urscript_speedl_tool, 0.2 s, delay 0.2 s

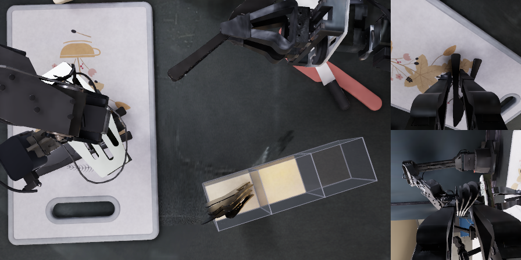R 48 488 147, -99 0 13, 0 100 -1, 14. L -120 671 62, -2 100 1, 55 2 -83, 10. Camera 709, 2 100 7, 100 -2 0

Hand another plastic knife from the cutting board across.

speedl(in_tool([0.000, 0.000, 0.000, 0.00, 0.00, 0.00]), a=5) # right
rq_move(255) # right
speedl(in_tool([0.010, -0.016, -0.044, 0.01, -0.01, -0.71]), a=5) # left
rq_move(242) # left
